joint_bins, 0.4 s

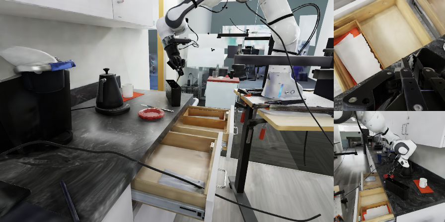R joints -33 30 26 -102 7 105 34, 539 -22 383, -36 38 -85, 72 70 1, 12. Camera 562 1082 553, 5 -94 -34, -100 -5 0

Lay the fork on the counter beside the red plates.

129 101 128 122 140 110 129 0
